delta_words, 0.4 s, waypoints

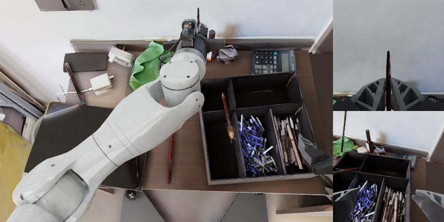R 300 607 174, -21 59 78, 97 1 25, 79. L 41 592 478, 19 37 91, 98 -16 -14, 5. Camera 843, -7 93 37, 100 7 0

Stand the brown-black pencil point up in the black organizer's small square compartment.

L right 15 down 32 near 34 tipaway 1 ccw 1 tipright 1 close 5
